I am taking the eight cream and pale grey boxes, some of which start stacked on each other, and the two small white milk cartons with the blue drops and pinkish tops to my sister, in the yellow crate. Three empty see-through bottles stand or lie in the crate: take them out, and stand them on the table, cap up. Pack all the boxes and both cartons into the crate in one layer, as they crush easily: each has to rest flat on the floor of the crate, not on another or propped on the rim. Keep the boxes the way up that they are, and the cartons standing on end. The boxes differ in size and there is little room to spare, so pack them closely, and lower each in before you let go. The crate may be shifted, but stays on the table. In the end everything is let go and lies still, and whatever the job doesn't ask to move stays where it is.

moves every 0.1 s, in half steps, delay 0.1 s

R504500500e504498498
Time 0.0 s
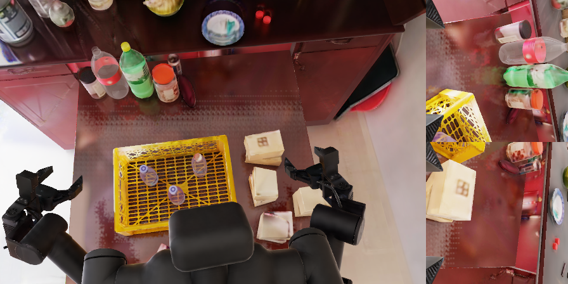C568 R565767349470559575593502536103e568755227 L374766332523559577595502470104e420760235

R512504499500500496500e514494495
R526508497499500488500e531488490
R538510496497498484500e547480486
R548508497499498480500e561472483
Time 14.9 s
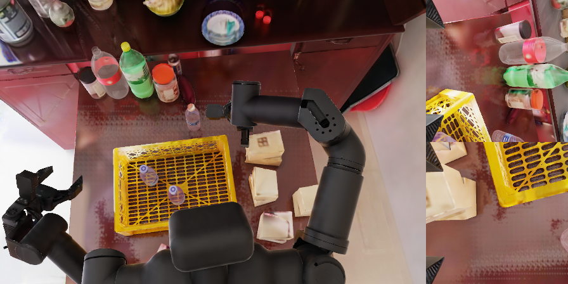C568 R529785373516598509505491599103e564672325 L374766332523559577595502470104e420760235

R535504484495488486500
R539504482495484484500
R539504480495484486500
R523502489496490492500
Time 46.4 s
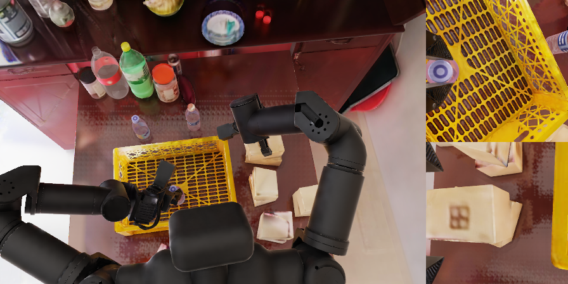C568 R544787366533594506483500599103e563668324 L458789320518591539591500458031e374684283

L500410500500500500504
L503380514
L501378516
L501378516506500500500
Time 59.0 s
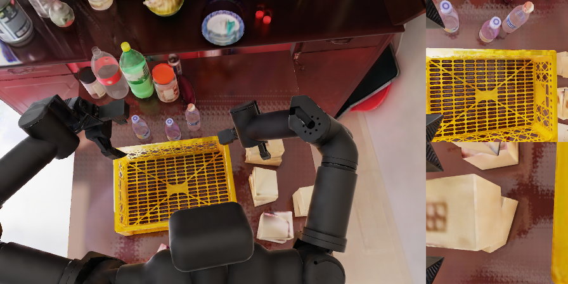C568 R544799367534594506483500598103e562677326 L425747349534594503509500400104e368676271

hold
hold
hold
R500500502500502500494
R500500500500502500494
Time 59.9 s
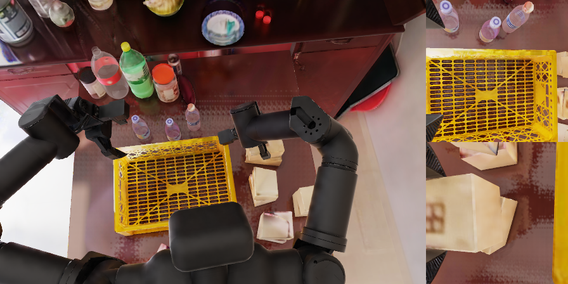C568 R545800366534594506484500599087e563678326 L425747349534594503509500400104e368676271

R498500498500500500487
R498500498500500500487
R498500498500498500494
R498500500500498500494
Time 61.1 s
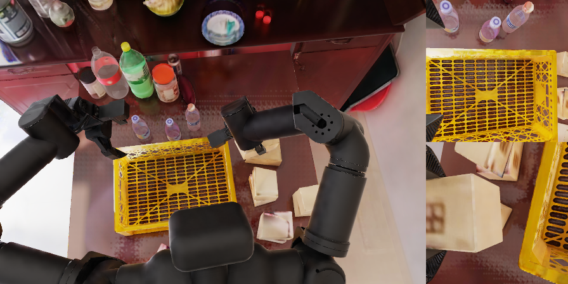C568 R534779363531594513462500593085e562661323 L425747349534594503509500400104e368676271

R449492485502460498500
R443496483500460500500
R441498483500460500500
R443498483500460498500e484498501
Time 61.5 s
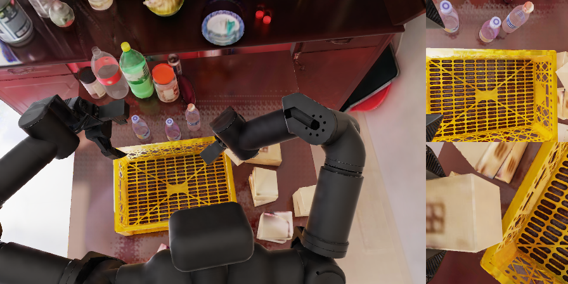C568 R521778360525594522434500575085e557657322 L425747349534594503509500400104e368676271

R441500483500460498500e486502501
R437502479500462502500
R439502479500460500500
R439498481500460500500
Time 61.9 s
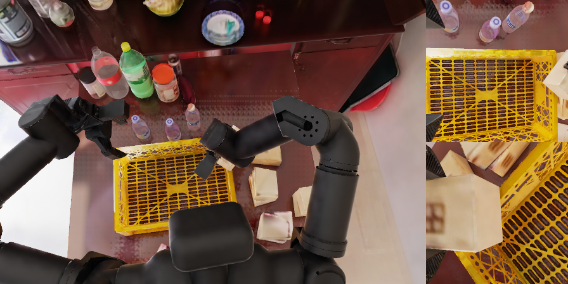C568 R510778356519594528417500556085e554657322 L425747349534594503509500400104e368676271

R441498483500460500500e488506503
R443500485500460500500e494512506
R441504479498462500500
R439502481500462500500
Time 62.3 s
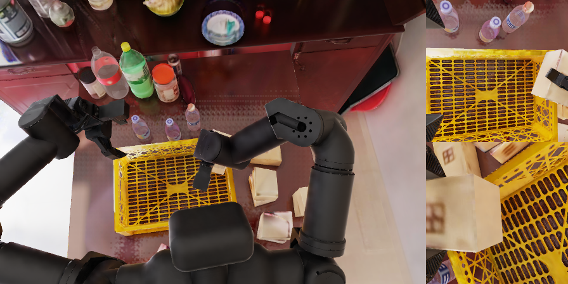C568 R496779352509594532403500526085e551657322 L425747349534594503509500400104e368676271

R462498492502478500500e502516506
R468496494502480500500e512522509
R463502486498478502500
R461500488500478500500
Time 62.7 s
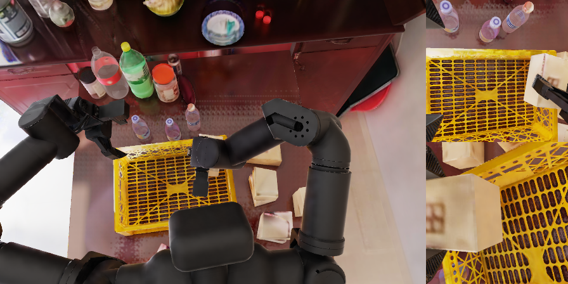C568 R488779349503594533400500508085e549659323 L425747349534594503509500400104e368676271

R476498499502486500500
R480498497500488500500e516526509
R478498499500488500500e521532511
R478502493498490504500
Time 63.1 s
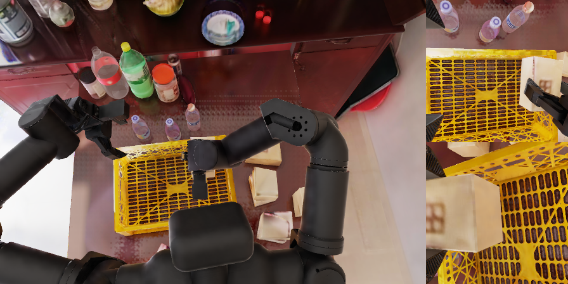C568 R483779348500594534400501498085e549661324 L425747349534594503509500400104e368676271

R482500495500490502500
R486498499502492500500
R486498499502492500500e514524507
R486498497500492500500e520530509
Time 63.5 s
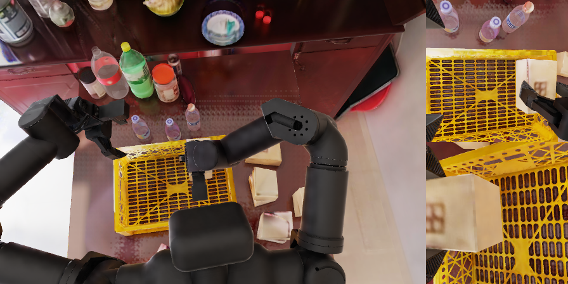C568 R481779348498594535400501492085e550664324 L425747349534594503509500400104e368676271

R488502495498496502500
R486498497500494502500
R492498502
R496498502e506510502
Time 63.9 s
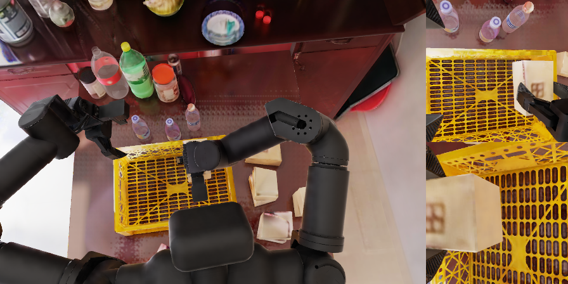C568 R479779347496594534401500488085e551667325 L425747349534594503509500400104e368676271

R496498502e506510502
hold
hold
R500498504
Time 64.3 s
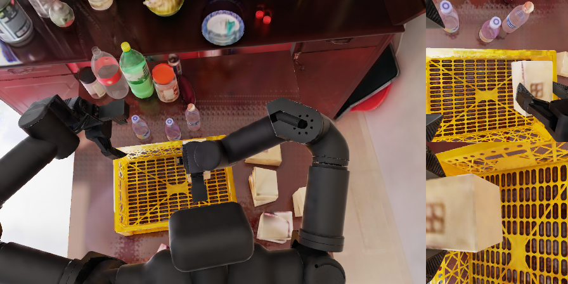C568 R479779347496594534401500487085e552669326 L425747349534594503509500400104e368676271

R500498504
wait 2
R500528508
R499556514
R503576512
R502552506e500552508
R502552500e504558506
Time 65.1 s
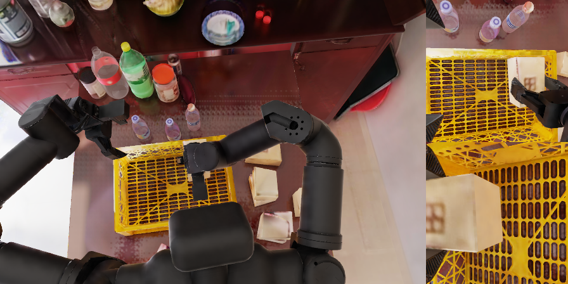C568 R479790350496594535401501487085e549676327 L425747349534594503509500400104e368676271

R498564498
R500572496
R500552496
R502542496e502548500
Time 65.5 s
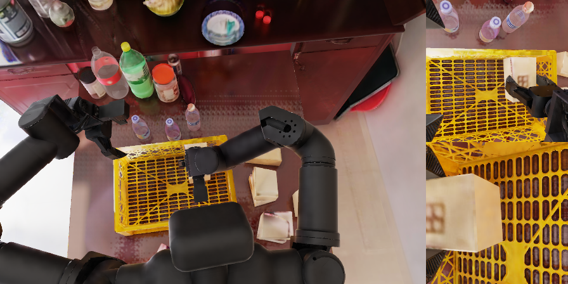C568 R478800350495594534401500487085e549685328 L425747349534594503509500400104e368676271

R500540498e508552498
R500540494
R498532494
R498524498
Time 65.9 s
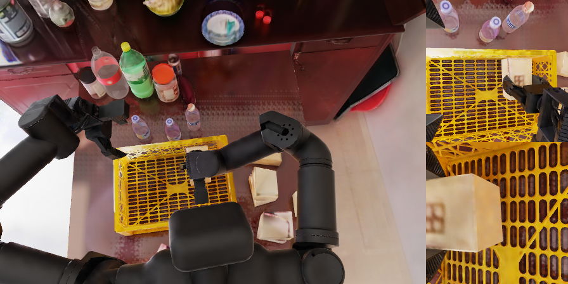C568 R478808350495594534401500487085e549694327 L425747349534594503509500400104e368676271

R500520496e508534496
R498516498e514538495
R498516494
R498514496
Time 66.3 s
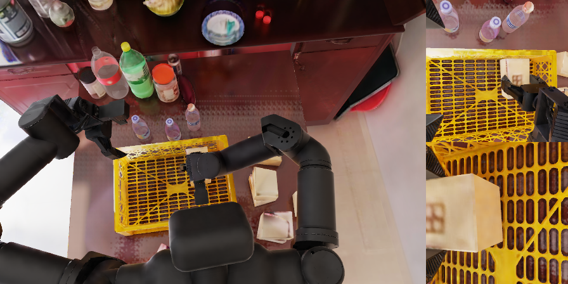C568 R479812350496594534401500487085e550699327 L425747349534594503509500400104e368676271

R498512498
R498512498e506524494
R498510496e510526495
R500506496
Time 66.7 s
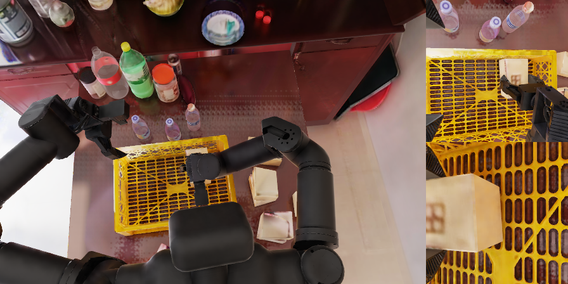C568 R479814350496594534401500487085e551702326 L425747349534594503509500400104e368676271

hold
hold
hold
hold
R500500500500502500514
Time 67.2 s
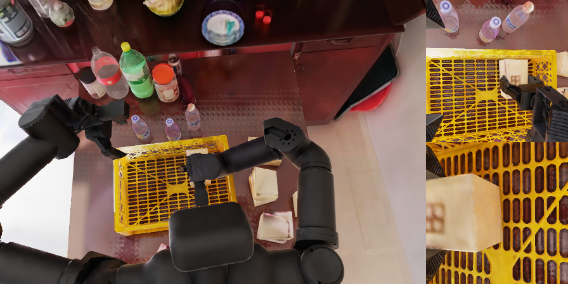C568 R479814350496594534401500487085e552703326 L425747349534594503509500400104e368676271

R500500500500502500506
hold
hold
hold
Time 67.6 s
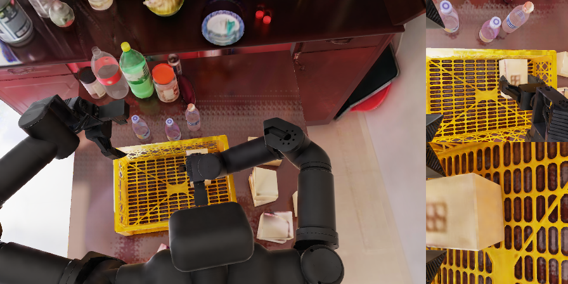C568 R478813350496594534401500488092e553703326 L425747349534594503509500400104e368676271

hold
R498496496497494514500
R494490496496488530500
R498486496496488534500
R496488494494488534500
R486490491494488530500
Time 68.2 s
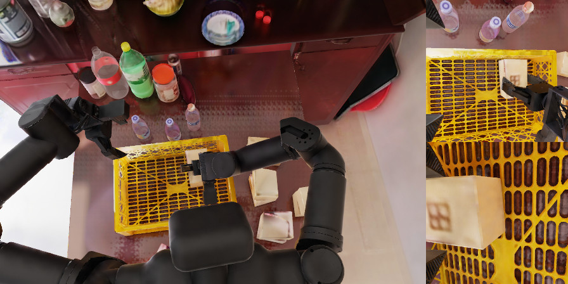C568 R476811349470591530405475480091e563702325 L425747349534594503509500400104e368676271

R478492491497490526500
R469496488499494514500
R467500488
R456498490
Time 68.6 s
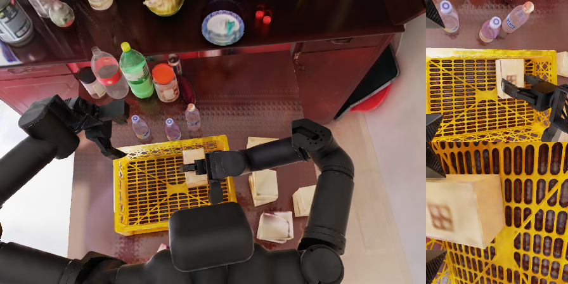C568 R472810349460587528409466476091e568703324 L425747349534594503509500400104e368676271

R458498492
R458498492
R458498492
R458498492
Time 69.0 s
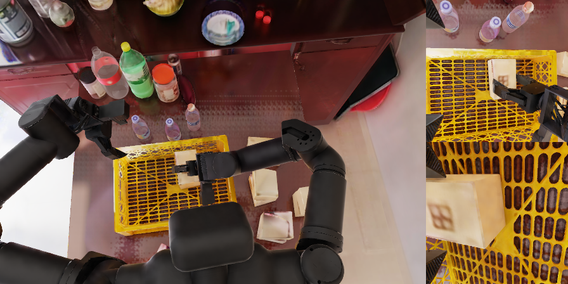C568 R464810347460587528409465476092e561705325 L425747349534594503509500400104e368676271

R458498492
R458498492
R458498492
R458498492
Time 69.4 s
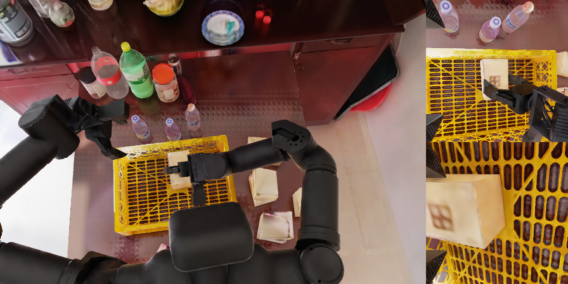C568 R457810347460587528409466476092e555706325 L425747349534594503509500400104e368676271

R458498492
R474498493
R488498495e500512496
R502474498e518498501
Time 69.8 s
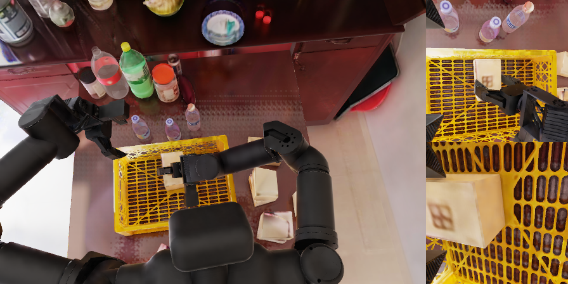C568 R452810346459587528409465476092e552707325 L425747349534594503509500400104e368676271

R508450498
R504420500
R498404502
R494396504
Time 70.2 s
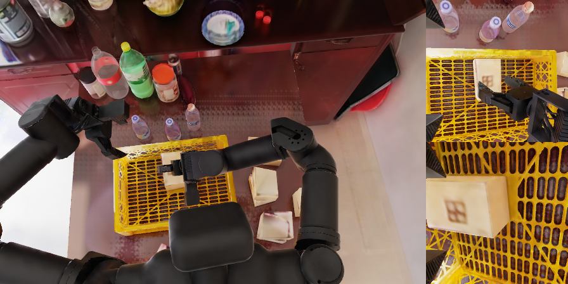C568 R454800345460588527409466477091e556703326 L425747349534594503509500400104e368676271

R496396504
R496396502
R496394502
R496436502
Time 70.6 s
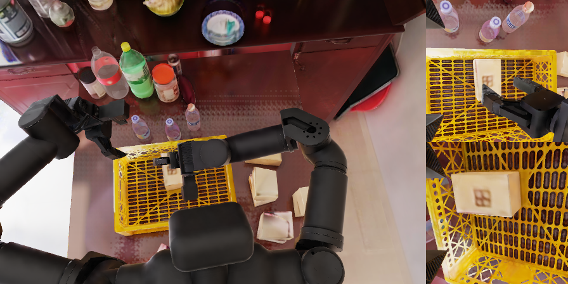C568 R454777345460588527409465477091e560693327 L425747349534594503509500400104e368676271

R496476504
hold
hold
R504500494498498500500e502498500
R513506481498492496500e508498498
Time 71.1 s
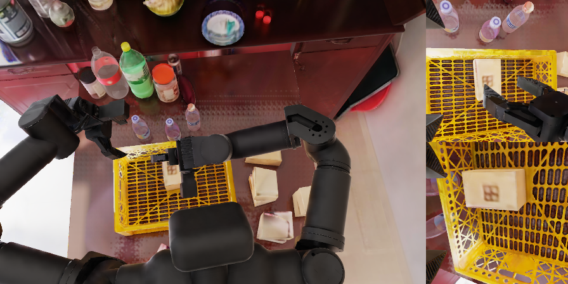C568 R453774346459587527410465476091e561690327 L425747349534594503509500400104e368676271

R526516465500482492500e514498499
R541524448501474488500e520496497
R558530435501468484500e526494495
R574534424499462480500e530492494
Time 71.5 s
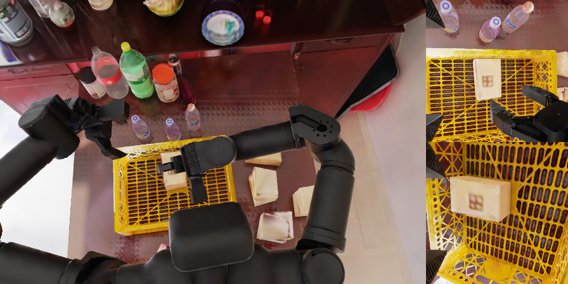C568 R461778335462590520413472460091e566689326 L425747349534594503509500400104e368676271

R591536415497458478500e536492492
R605536413499454476500e541492490
R619534410499450474500e541492488
R631530409497450474500e543492486
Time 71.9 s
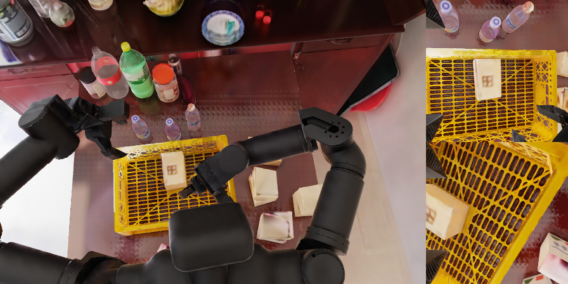C568 R479785319472596509425485436091e572688324 L425747349534594503509500400104e368676271

R641526415497450472500e545492484
R646520422497450472500e543492482
R646512430495450474500e543492480
R643506439495452474500e541494480
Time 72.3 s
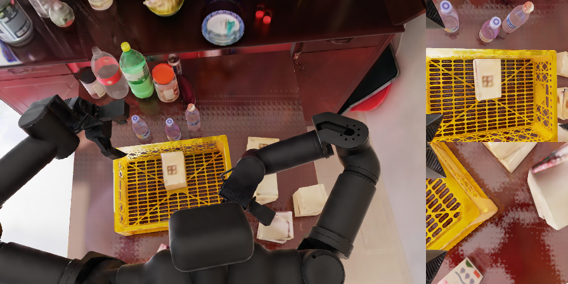C568 R513791300493600499457497410091e582687321 L425747349534594503509500400104e368676271

R633500451497456476500e537494480
R620494460499460478500e535494482
R608492470499464482500e531494482
R591490477497468484500e529496484
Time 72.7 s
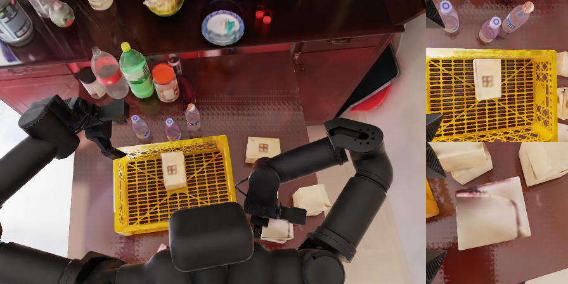C568 R539790292510600499486500401091e588686317 L425747349534594503509500400104e368676271

R573490484499476486500e521498487
R551494491500482492500e517498489
R530496494498490496500e510498493
R512496497e504498498
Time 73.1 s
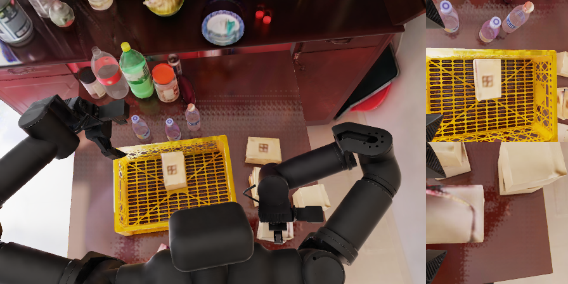C568 R550789290517599500499500400091e592685315 L425747349534594503509500400104e368676271

hold
hold
hold
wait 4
R500520500500500500511
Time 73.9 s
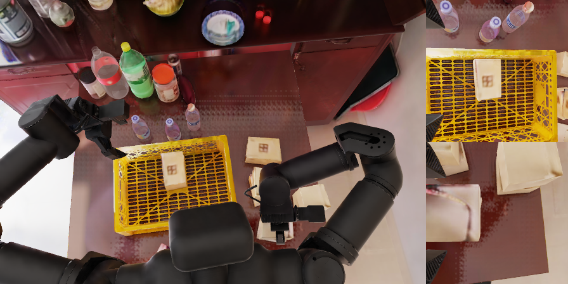C568 R550788290517599499499500400091e592686315 L425747349534594503509500400104e368676271

R500538502500500500511
R500538496498500498509
R498522494
R498518498
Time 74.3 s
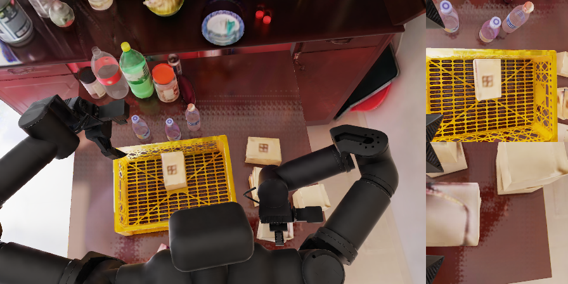C568 R551794290518598500500500400102e592689315 L425747349534594503509500400104e368676271

R498520500
R500520498e492500506
R500518498e492496506
R500512502
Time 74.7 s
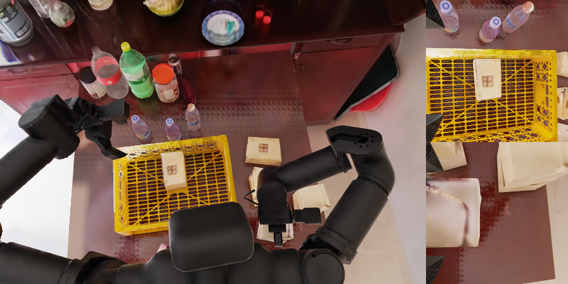C568 R551798290518598500500500400102e590691316 L425747349534594503509500400104e368676271

R498512502
R498512500
R500512500
R500510500
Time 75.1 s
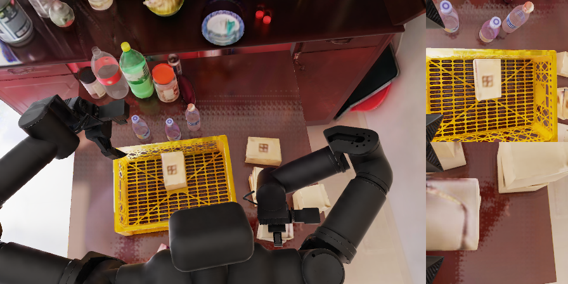C568 R551800290518598500500500400102e589691316 L425747349534594503509500400104e368676271

R498506498
R498504498
hold
hold
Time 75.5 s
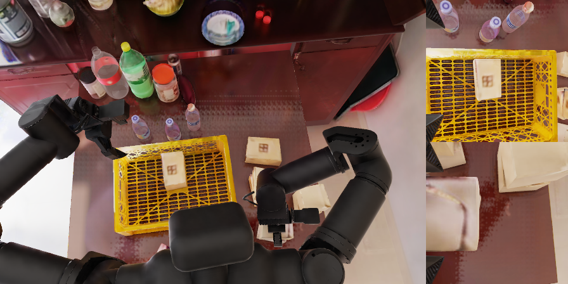C568 R551801290518598500500500400102e589692316 L425747349534594503509500400104e368676271

hold
R500502500500502500494
R500500500500502502494
R500500500500500500487
R498500500500500500487
R498500502500500500487
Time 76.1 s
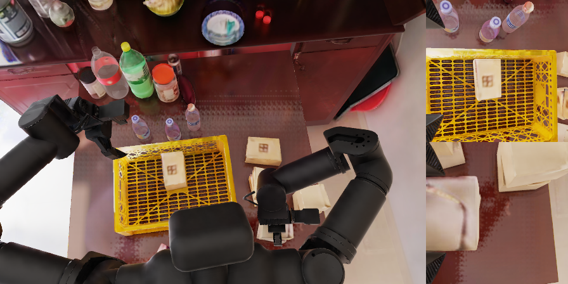C568 R551801290518598500499500400091e590692316 L425747349534594503509500400104e368676271

R500500500500500500487
R500500500500500500487
R500500500500500500494
R500500500500500500494
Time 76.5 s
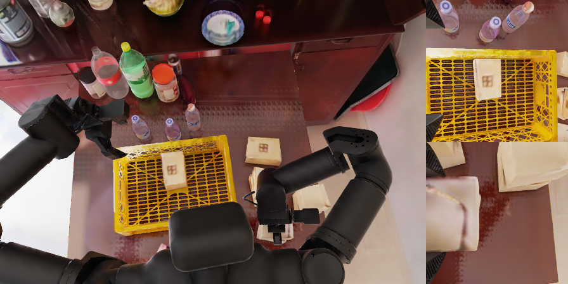C568 R551801290518598499499500400090e590691316 L425747349534594503509500400104e368676271

R496454502500500500494
R494408504500500500504
R473402521504504502500
R456418530506510502500
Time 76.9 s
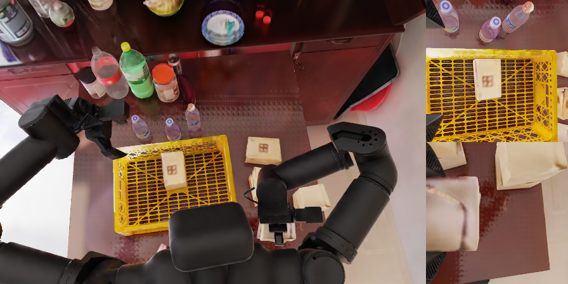C568 R550790289518598497498497400090e590685316 L425747349534594503509500400104e368676271

R452446530506522502500
R454468530506532500500
R452484528504536500500
R449490525502536500500
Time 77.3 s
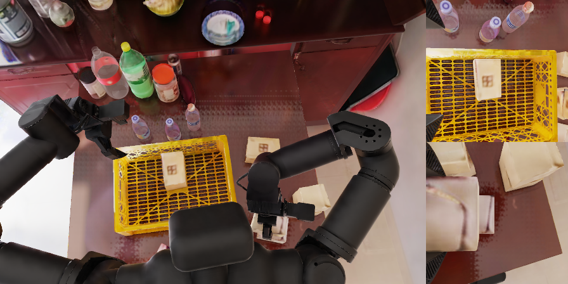C568 R539779293517598495476499403090e584675318 L425747349534594503509500400104e368676271

R443494525500536500500
R439498527502536500500
R438500529502536500500
R439500527502536500500
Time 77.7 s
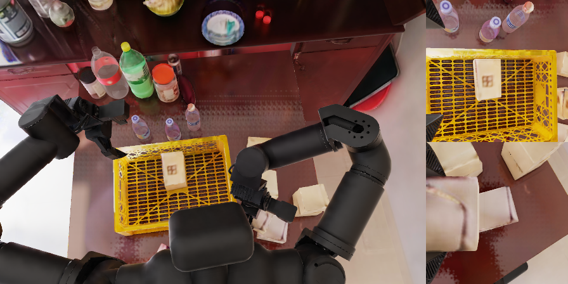C568 R527779298515598490450499413090e578673321 L425747349534594503509500400104e368676271

R437502527502536500500
R437502523500536500500
R437500525500536500500
R435500525502536500500
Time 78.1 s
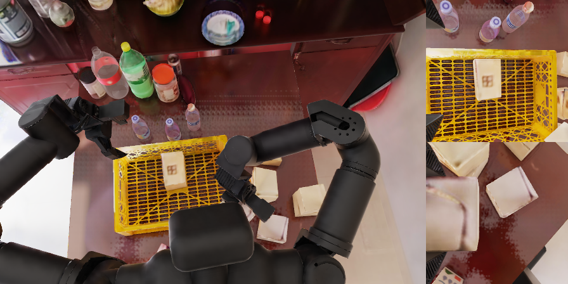C568 R515779302513598487431500428090e573673323 L425747349534594503509500400104e368676271

R435500525502536500500
R437500523500536500500
R435500523500536500500
R435500523500536502500
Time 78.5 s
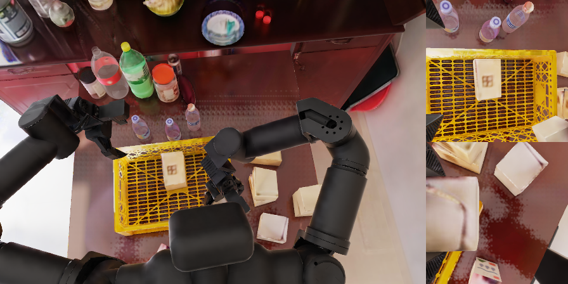C568 R502779307509598485413500450090e567674325 L425747349534594503509500400104e368676271

R441500519500532502500
R449500517502526500500
R457498512502520500500
R476498507500512500500
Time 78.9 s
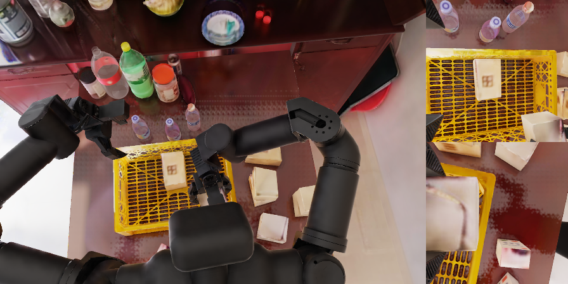C568 R490780311505599484404501472090e561676326 L425747349534594503509500400104e368676271

R480498505500510500500
R478498507500512502500
R478496507500510502500
R480498505500510500500
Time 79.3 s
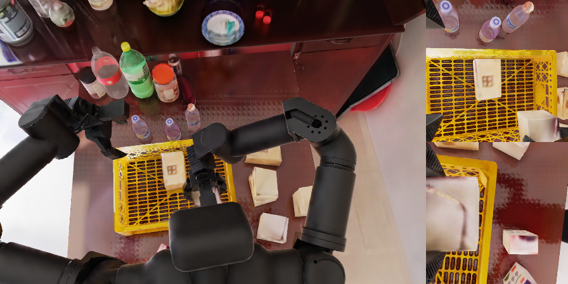C568 R487780312504598483402500480090e560677327 L425747349534594503509500400104e368676271

R482498503500508500500e498516502
R486498503e502518502
R486498503500506502500
R486496505500508502500
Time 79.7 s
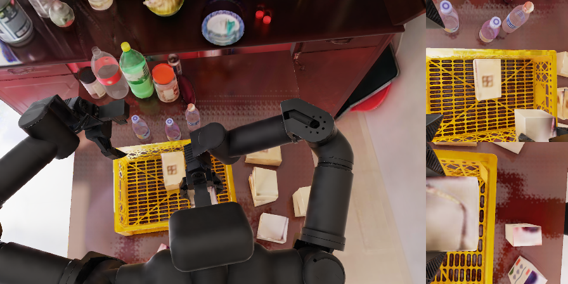C568 R484780313503599483401501485090e559679327 L425747349534594503509500400104e368676271

R486496503500506502500
R490498501
R494498500
R496496498
